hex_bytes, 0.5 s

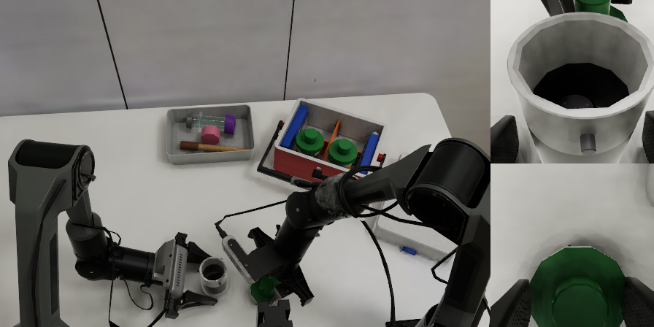R 40 881 355, -28 94 -20, -57 0 82, 52. L -64 899 373, 90 42 -3, -3 -1 -100, 71. Camera 919, 0 81 59, 100 0 0

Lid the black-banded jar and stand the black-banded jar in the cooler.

7FD805805800800800E397FA80380180A7F77EFAF5
